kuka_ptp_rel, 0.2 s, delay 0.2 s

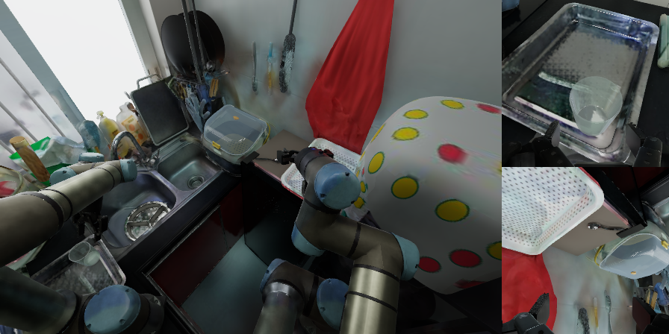R joints 64 -144 134 -137 -68 -14, 376 -228 617, 85 1 -52, -1 100 1, 88. L joints 97 -86 120 -90 -75 23, 259 545 294, -58 20 -79, 33 94 -1, 74. Camera -115 -70 1104, 66 -1 -75, -2 -100 0

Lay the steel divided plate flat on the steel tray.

L: PTP_REL {A1 0.12, A2 0.32, A3 0.06, A4 0.06, A5 0.20, A6 0.06}
L: GRIP(54.1)
